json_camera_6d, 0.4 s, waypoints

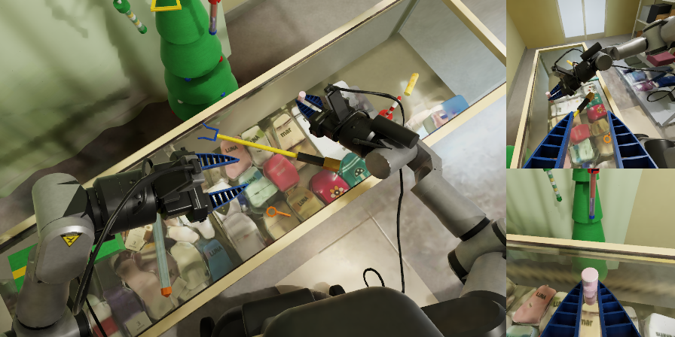R 129 -178 953, -64 -53 56, 72 -67 19, 17. L -31 11 635, 87 -20 45, 34 91 -24, 44. Camera 910, 0 -25 -97
{"right": {"position": [0.129, -0.178, 0.953], "rotation": [-0.274, -0.521, -0.808, 0.719, -0.669, 0.187], "gripper": 0.017}, "left": {"position": [-0.031, 0.011, 0.635], "rotation": [0.359, -0.358, -0.862, 0.336, 0.911, -0.238], "gripper": 0.044}}

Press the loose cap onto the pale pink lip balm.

{"right": {"position": [0.129, -0.177, 0.953], "rotation": [-0.275, -0.520, -0.809, 0.719, -0.670, 0.186], "gripper": 0.040}, "left": {"position": [-0.031, 0.011, 0.635], "rotation": [0.359, -0.358, -0.862, 0.337, 0.911, -0.238], "gripper": 0.045}}
